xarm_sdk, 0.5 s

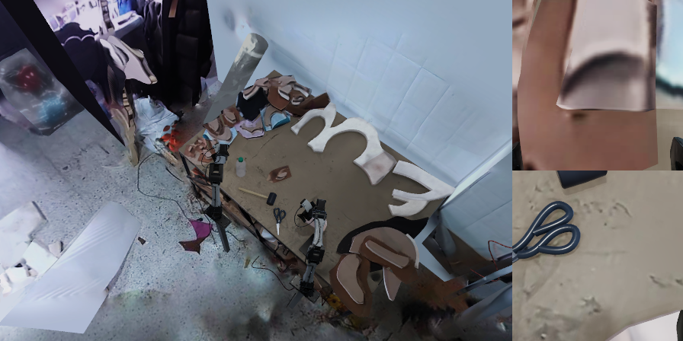R 369 -85 197, 2 65 -76, 100 -4 -1, 98. L 388 741 22, 25 59 -77, 93 -35 3, 84. Camera -509 -392 2525, 35 29 -89, 64 -77 0
right.set_servo_cartesian([369.1, -85.4, 197.4, -179.6, -40.9, 87.4])
right.set_gripper_position(845)
left.set_servo_cartesian([388.5, 741.4, 22.3, 177.5, -39.8, 70.9])
left.set_gripper_position(727)

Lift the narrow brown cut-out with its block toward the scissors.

right.set_servo_cartesian([369.1, -85.4, 197.1, -179.5, -40.8, 87.4])
right.set_gripper_position(850)
left.set_servo_cartesian([391.3, 749.6, 23.8, 177.8, -42.5, 71.7])
left.set_gripper_position(724)
